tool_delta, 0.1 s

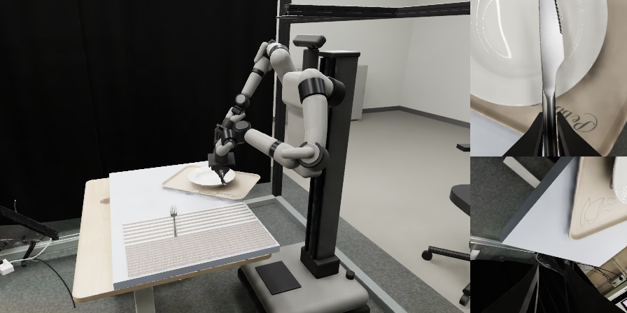R -89 517 1595, -49 84 -23, -34 -43 -84, 24. L -55 539 1263, -2 91 41, 99 -3 11, 12. Camera 627, 0 34 94, 100 0 0

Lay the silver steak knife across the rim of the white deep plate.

R500500500500500500501 L558487517501501504488
